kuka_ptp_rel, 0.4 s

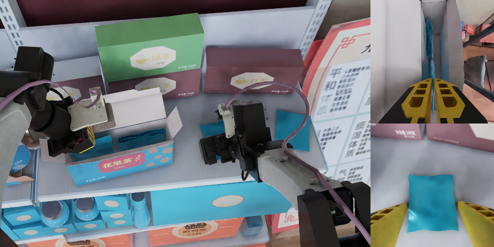R joints 5 105 60 -8 -3 -4, 441 -200 12, 59 10 -80, 17 -99 0, 94. L joints -9 119 116 -77 26 71, 415 107 137, 7 -46 -88, -99 -13 -1, 4. Camera 15 -4 856, 50 -11 -86, -14 -99 4

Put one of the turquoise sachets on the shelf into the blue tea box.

R: PTP_REL {A1 -0.05, A2 0.05, A3 0.07, A4 0.07, A5 -0.02, A6 -0.04}
R: GRIP(94.4)
L: PTP_REL {A1 0.16, A2 0.27, A3 0.16, A4 -0.17, A5 0.22, A6 0.54}
L: GRIP(0.0)
